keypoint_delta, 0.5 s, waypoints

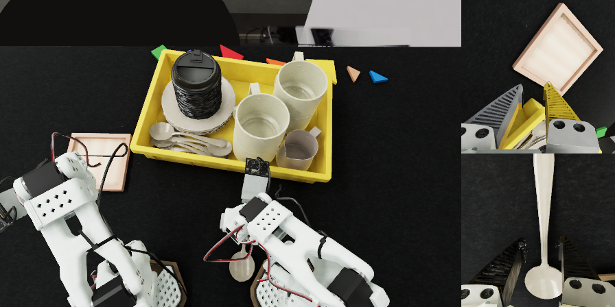R 47 530 95, -3 100 3, 99 3 -12, 21. L -213 426 159, -19 93 30, -57 -36 74, 14. Camera 559, 3 91 42, 100 -3 0

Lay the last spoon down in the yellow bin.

R500514501526501493484499498 L500500500503501496498498503
